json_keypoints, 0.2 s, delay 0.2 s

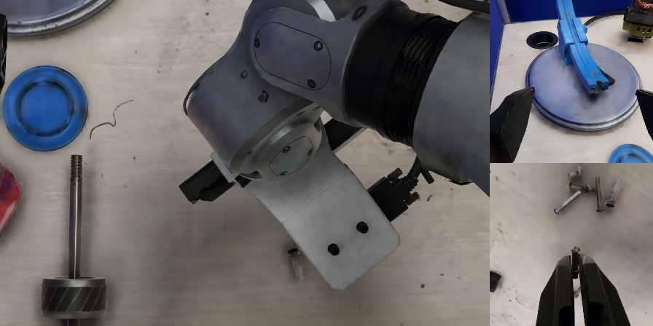R 197 -6 37, -16 -14 -98, -62 78 -1, 4. L 286 223 92, 93 -22 -31, -22 -98 2, 82. Camera 172 -2 694, 5 4 -100, 5 -100 -4
{"right": {"points": [216.2, 10.3, 154.6, 204.2, -15.6, 37.5, 189.5, 2.9, 37.3]}, "left": {"points": [174.9, 249.3, 129.2, 274.7, 173.8, 92.8, 297.1, 273.1, 90.7]}}

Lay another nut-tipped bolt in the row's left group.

{"right": {"points": [248.3, 5.6, 149.7, 224.0, -7.5, 32.5, 222.3, 12.4, 32.4]}, "left": {"points": [174.9, 249.3, 129.3, 274.7, 173.7, 93.0, 297.2, 273.0, 90.8]}}
